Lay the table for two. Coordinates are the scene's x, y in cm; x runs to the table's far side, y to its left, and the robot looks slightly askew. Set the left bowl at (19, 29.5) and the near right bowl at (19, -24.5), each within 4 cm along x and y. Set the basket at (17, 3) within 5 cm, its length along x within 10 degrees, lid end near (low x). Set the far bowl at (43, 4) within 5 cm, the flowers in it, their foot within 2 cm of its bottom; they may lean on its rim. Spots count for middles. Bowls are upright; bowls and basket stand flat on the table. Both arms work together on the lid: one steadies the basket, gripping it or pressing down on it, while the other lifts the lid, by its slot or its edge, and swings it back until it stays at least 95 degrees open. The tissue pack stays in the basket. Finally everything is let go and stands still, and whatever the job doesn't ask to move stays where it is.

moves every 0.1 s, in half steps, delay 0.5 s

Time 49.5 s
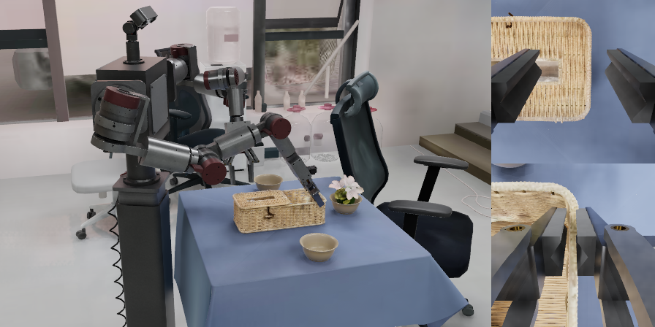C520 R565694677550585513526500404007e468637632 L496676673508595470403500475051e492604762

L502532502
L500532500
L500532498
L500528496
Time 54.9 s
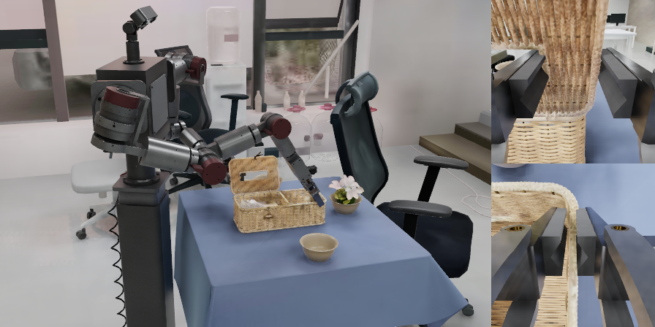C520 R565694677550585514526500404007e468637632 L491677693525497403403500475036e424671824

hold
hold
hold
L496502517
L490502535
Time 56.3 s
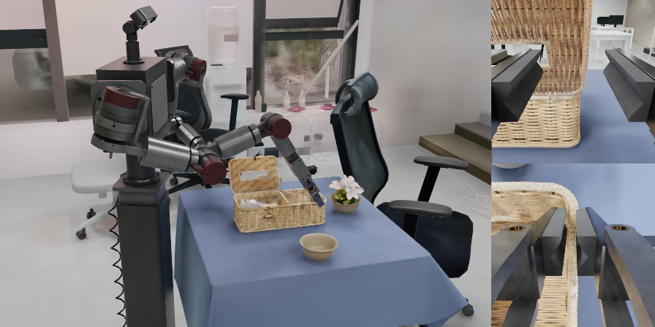C520 R565694677550585514526500403007e468637632 L487677706524497403403500476048e419667833

R500498500500500500529
R492486499500500500522
R483474496
R475458491
R466448487
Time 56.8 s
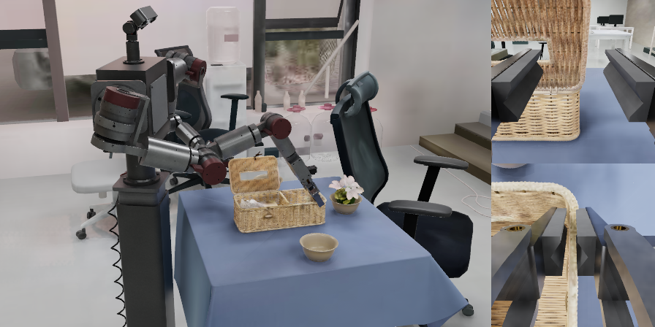C520 R565694677550585514526500403012e468637632 L486677707524497403403500476048e418667835

R468452467
R472458445e506522465
R479470434e509524455
R487480431
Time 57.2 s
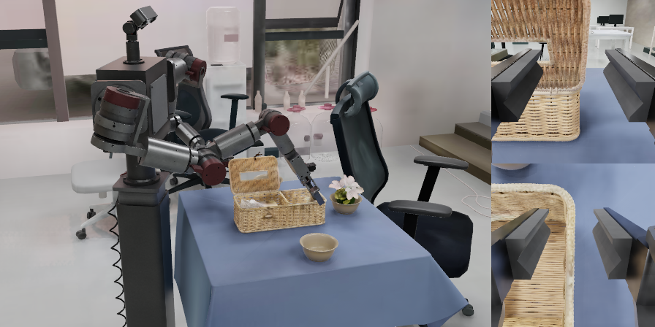C520 R562689676550585513526500403034e468638632 L486677707524497403403500476048e418667835

R491488449
R492492465
R496496482
R499500494
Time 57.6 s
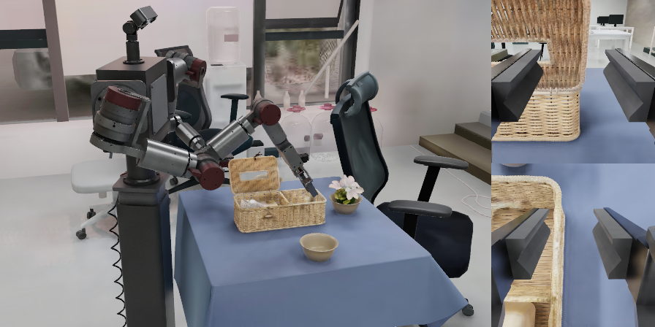C520 R556679667550585514527500404034e467641628 L486677707524497403403500476048e418667835

hold
hold
hold
hold
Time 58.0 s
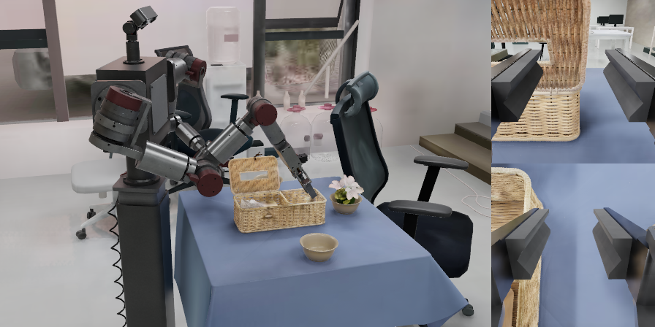C520 R554677659550585513526499403034e468643624 L486677707524497403403500476048e418667835

hold
hold
hold
hold
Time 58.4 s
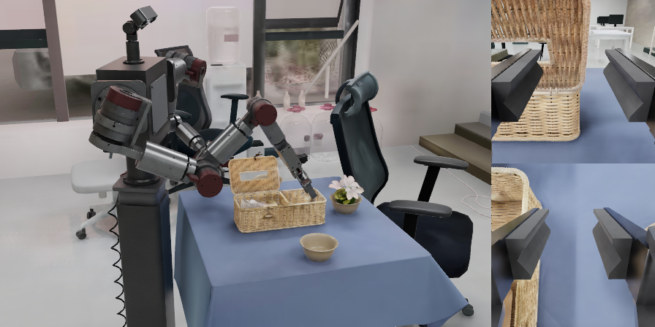C520 R554677659550585513526499403034e468643623 L486677707524497403403500476048e418667835

hold
hold
hold
hold
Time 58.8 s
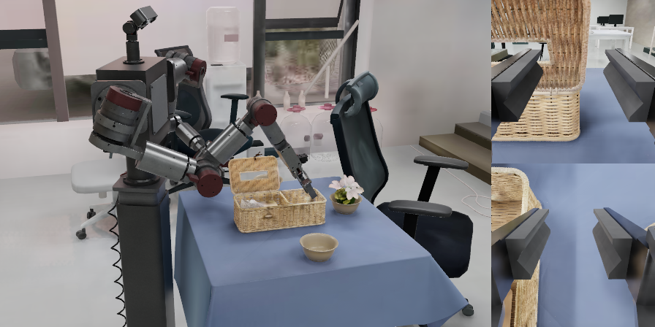C520 R554677659550585513526499403034e468643623 L486677707524497403403500476048e418667835

done
